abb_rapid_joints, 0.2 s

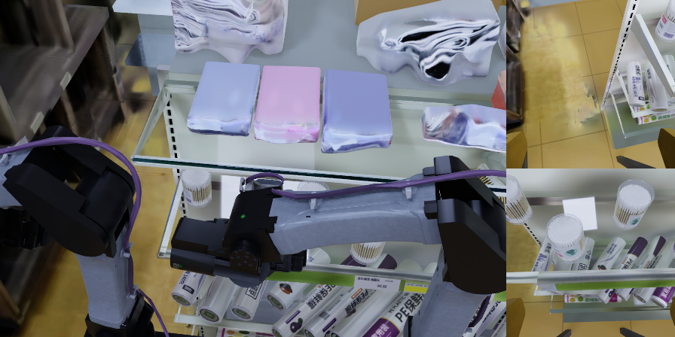R joints 85 91 69 -65 49 84, 148 43 177, 76 -3 -65, -2 -100 3, 91. L joints 84 84 61 -73 49 96, 149 438 175, 75 -15 -65, -18 -98 1, 84. Camera -354 -2 846, 69 8 -71, 12 -99 0
T_ROB_R: MoveAbsJ [85.2,91.3,69.1,-65.1,49.2,84.4], vmax, fine, tool0;
T_ROB_R: g_MoveTo 90.7;
T_ROB_L: MoveAbsJ [83.6,83.9,61.3,-72.7,49.3,96.2], vmax, fine, tool0;
T_ROB_L: g_MoveTo 83.7;

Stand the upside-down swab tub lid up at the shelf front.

T_ROB_R: MoveAbsJ [84.6,97.6,65.5,-56.9,51.8,88.0], vmax, fine, tool0;
T_ROB_R: g_MoveTo 91.8;
T_ROB_L: g_MoveTo 84.2;
